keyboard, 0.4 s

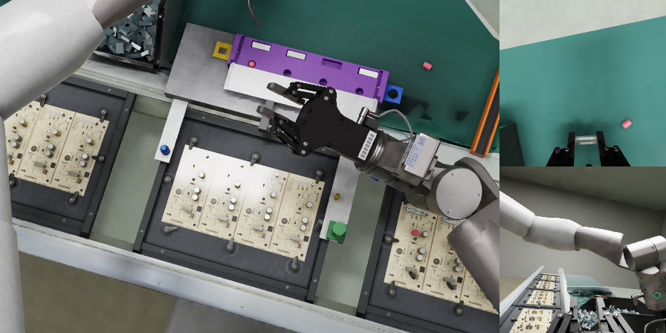R 14 655 225, -87 -35 34, 41 -14 90, 22. L -11 806 501, 22 90 36, 89 -4 -45, 25. Camera 854, -2 98 22, 100 2 0

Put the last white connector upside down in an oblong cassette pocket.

R> x1 L> a4 r29 s41 k6 e1 l14 x7
